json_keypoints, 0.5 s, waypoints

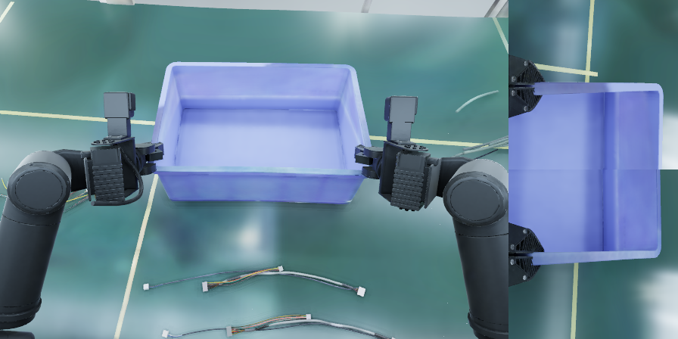R 581 -234 170, 66 4 -75, 4 -100 -2, 5. L 563 244 170, 66 0 -75, 3 -100 3, 4. Camera 164 -3 834, 47 3 -88, 5 -100 0
{"right": {"points": [501.9, -238.4, 260.1, 580.2, -221.8, 169.8, 581.1, -246.5, 169.4]}, "left": {"points": [484.1, 244.4, 260.1, 563.7, 232.1, 170.3, 563.0, 256.4, 169.6]}}

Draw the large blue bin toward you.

{"right": {"points": [450.4, -206.7, 265.0, 530.1, -191.7, 175.9, 530.8, -211.7, 175.5]}, "left": {"points": [432.6, 275.2, 264.8, 513.1, 265.7, 175.8, 512.4, 285.7, 175.3]}}
